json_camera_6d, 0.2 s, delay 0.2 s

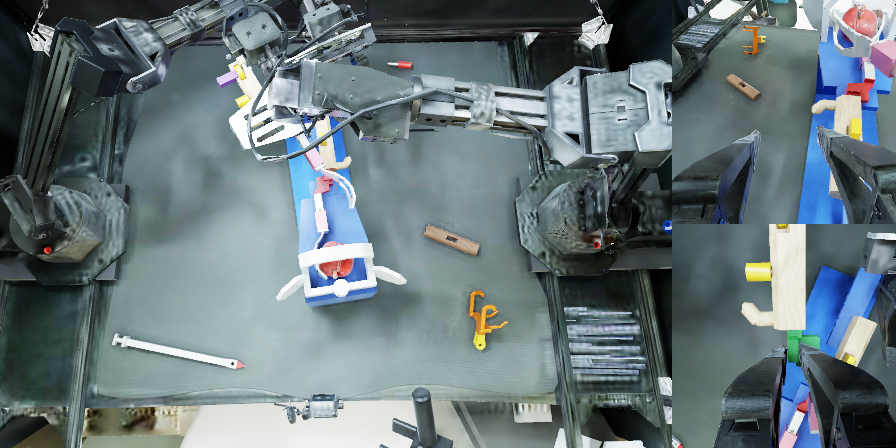R -86 -149 637, -30 -9 95, 84 -50 22, 8. L 25 -187 704, 39 91 16, -92 40 -3, 44. Camera 812, 1 -25 -97
{"right": {"position": [-0.086, -0.149, 0.637], "rotation": [-0.460, -0.859, -0.227, 0.836, -0.505, 0.216], "gripper": 0.008}, "left": {"position": [0.025, -0.187, 0.704], "rotation": [0.086, 0.133, -0.987, -0.917, 0.399, -0.027], "gripper": 0.044}}

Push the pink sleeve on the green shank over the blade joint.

{"right": {"position": [-0.076, -0.132, 0.653], "rotation": [-0.487, -0.840, -0.239, 0.832, -0.529, 0.164], "gripper": 0.000}, "left": {"position": [0.024, -0.194, 0.700], "rotation": [0.076, 0.120, -0.990, -0.912, 0.410, -0.021], "gripper": 0.044}}
